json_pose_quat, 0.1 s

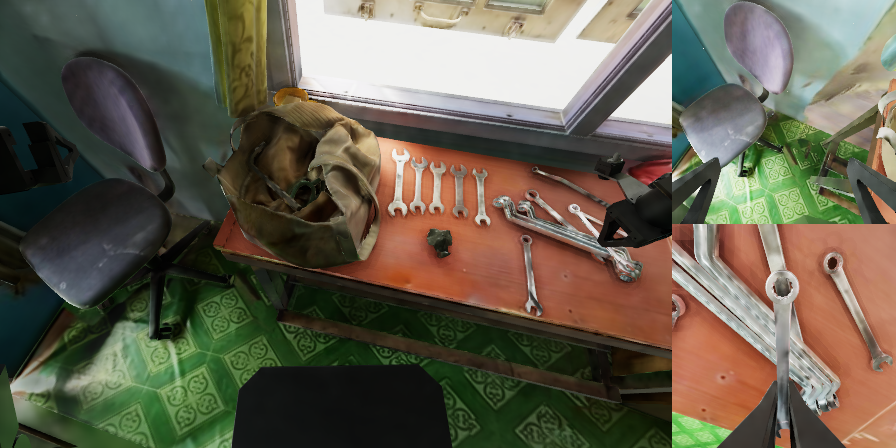R 443 -446 52, 0 -2 -100, 30 -95 2, 8. L 491 412 210, 75 16 -65, 21 -98 0, 99. Base. Camera 219 25 501, 50 -2 -87, -2 -100 1
{"right": {"position": [0.443, -0.446, 0.052], "rotation": [0.010, 0.988, 0.154, 0.000], "gripper": 0.008}, "left": {"position": [0.491, 0.412, 0.210], "rotation": [0.045, -0.902, -0.097, -0.418], "gripper": 0.099}, "base": [0.000, 0.000, 0.000]}

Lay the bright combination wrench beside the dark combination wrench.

{"right": {"position": [0.422, -0.420, 0.052], "rotation": [0.007, 0.998, 0.062, -0.004], "gripper": 0.000}, "left": {"rotation": [0.045, -0.902, -0.098, -0.419]}}
